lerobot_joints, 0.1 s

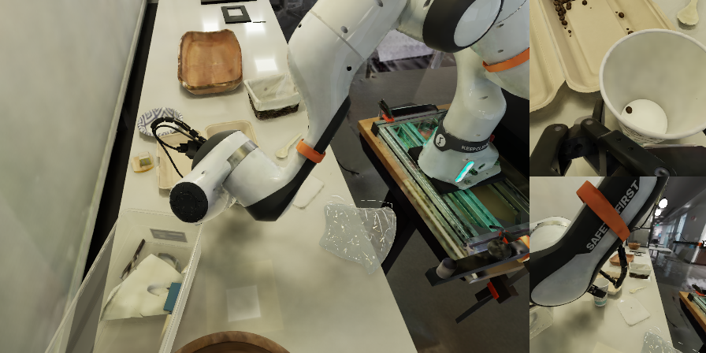R joints 7 47 1 -89 -40 103 -38, 587 -69 74, -31 -66 -69, -92 40 3, 84. Camera 651 474 716, -17 -64 -75, -97 25 0
{"j1.pos": 7.2, "j2.pos": 47.4, "j3.pos": 0.9, "j4.pos": -89.3, "j5.pos": -39.9, "j6.pos": 103.3, "j7.pos": -37.7, "grip.pos": 94}

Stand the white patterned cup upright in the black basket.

{"j1.pos": 6.8, "j2.pos": 44.8, "j3.pos": 0.9, "j4.pos": -93.4, "j5.pos": -40.1, "j6.pos": 106.4, "j7.pos": -35.3, "grip.pos": 94}
